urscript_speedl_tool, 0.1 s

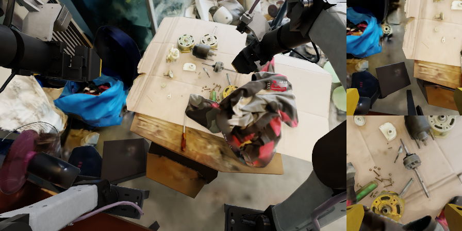R 180 441 366, -39 84 37, 70 0 72, 80. L -243 300 244, 8 90 44, 99 -1 -16, 94. Camera 618, -7 92 38, 100 8 0

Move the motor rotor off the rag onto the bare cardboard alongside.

speedl(in_tool([0.023, 0.034, 0.117, 0.29, 0.01, -0.38]), a=5) # right
rq_move(40) # right
speedl(in_tool([0.000, 0.000, 0.000, 0.00, 0.00, 0.00]), a=5) # left
rq_move(0) # left
